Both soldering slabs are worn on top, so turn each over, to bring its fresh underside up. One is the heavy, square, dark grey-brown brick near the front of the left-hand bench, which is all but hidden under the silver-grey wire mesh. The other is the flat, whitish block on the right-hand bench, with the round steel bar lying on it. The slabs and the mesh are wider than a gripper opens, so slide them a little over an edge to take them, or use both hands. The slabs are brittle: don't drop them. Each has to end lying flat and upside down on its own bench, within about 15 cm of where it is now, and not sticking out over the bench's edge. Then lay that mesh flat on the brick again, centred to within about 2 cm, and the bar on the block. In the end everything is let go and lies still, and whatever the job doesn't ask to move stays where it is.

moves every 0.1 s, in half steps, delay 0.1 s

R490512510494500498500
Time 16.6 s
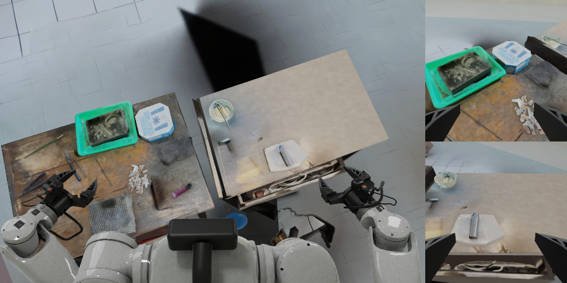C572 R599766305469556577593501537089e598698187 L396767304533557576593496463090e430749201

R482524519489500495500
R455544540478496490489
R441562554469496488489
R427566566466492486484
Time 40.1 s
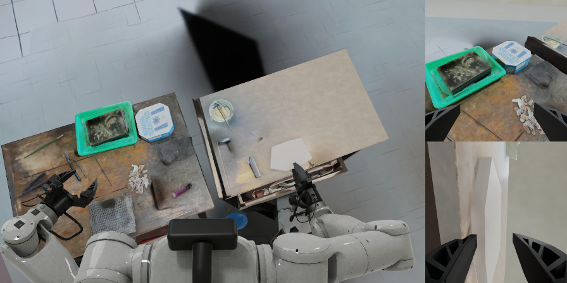C572 R580811323466521592492402520039e614718250 L396767304533557576593496463090e430749201

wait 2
R503476492490500498500
R504452483477502494500
R495444487464514499500
R476452493453524508500
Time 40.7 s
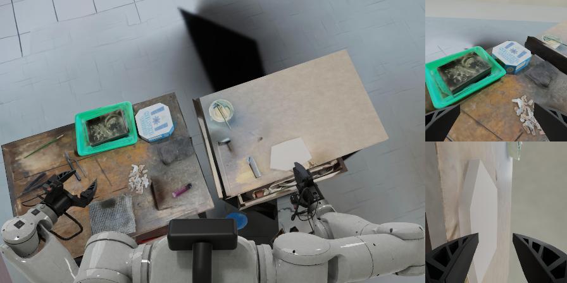C572 R580806322469533589490406532039e617710247 L396767304533557576593496463090e430749201

R448468501452536523500
R435486506454548531500
R422500504453550536500
R418500506456552535500
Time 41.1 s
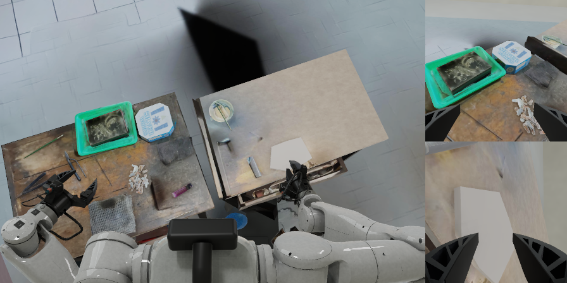C572 R570803322489564576525428565039e619701246 L396767304533557576593496463090e430749201

R418502506456552535505
R417502508458550536505
R420502513459550535505
R420502510456552535500
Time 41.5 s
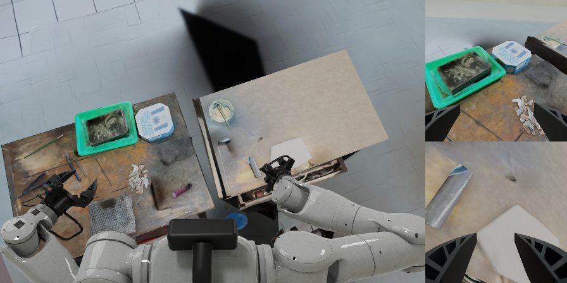C572 R555805321496585553566463565044e616709254 L396767304533557576593496463090e430749201

R426502512457550533500
R430502512461548531500
R450502512472536522500e474518548
R467502509481522513500e484504537
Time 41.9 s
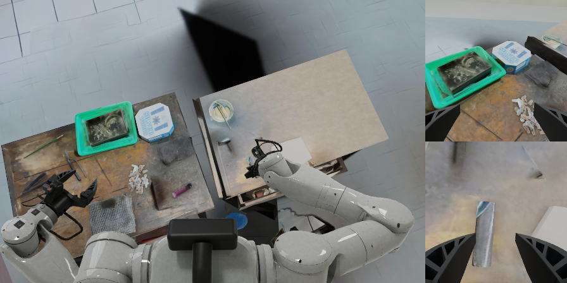C572 R542805323490595529590496544045e610717263 L396767304533557576593496463090e430749201

R489504502489510505500
R497506498
R500504497
R500502497
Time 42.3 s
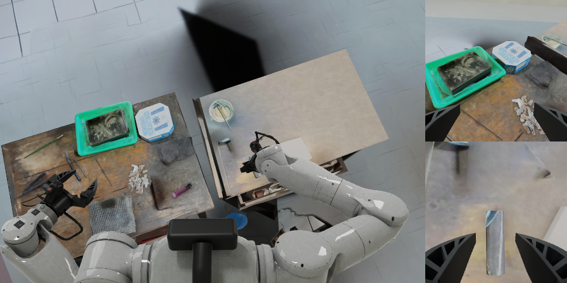C572 R540805323489596525592500540045e609718266 L396767304533557576593496463090e430749201

R500502497
R501502496
R500502497
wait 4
R501510498500498500500
R501518498
R501532498500496500500
R500542500500494500500
R501544496
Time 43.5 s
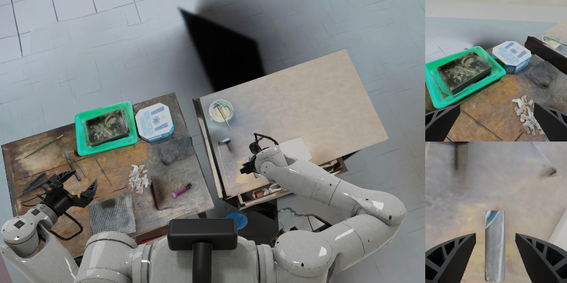C572 R540810324489596526591500542045e608719266 L396767304533557576593496463090e430749201

R500542497
R498524499499500502460e495498511
R498504499500500500460e500490510
R500496503501500498468
